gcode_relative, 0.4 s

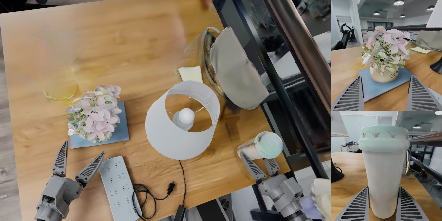R 419 -188 65, 95 6 -30, 6 -100 1, 76. L 590 411 79, 80 -51 -33, -54 -84 0, 120. Camera 408 293 878, 29 -23 -93, -29 -95 14

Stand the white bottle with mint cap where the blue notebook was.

T1 G91 G1 X-1.3 Y-1.5 Z-7.4 A0.0 B0.0 C0.0 S35.9
